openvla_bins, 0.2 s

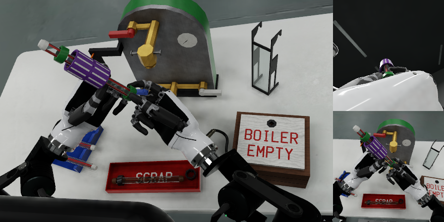R -61 -35 549, -60 -60 -54, -17 -56 81, 24, tips -42 127 187, -45 172 205, -49 122 152, -69 128 142, -89 134 133. L -98 -50 527, 45 -41 -79, 13 -85 52, 14, tips 37 103 197, 40 153 209, 44 111 154, 66 116 149, 87 119 142. Camera 714, -22 -54 -81

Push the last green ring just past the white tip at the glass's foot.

130 129 129 128 128 128 76 128 128 128 128 128 128 128 128 128 128 128 128 128 128 128 128 128 128 128 128 128 0 128 128 128 128 128 128 128 128 128 128 128 128 128 128 128
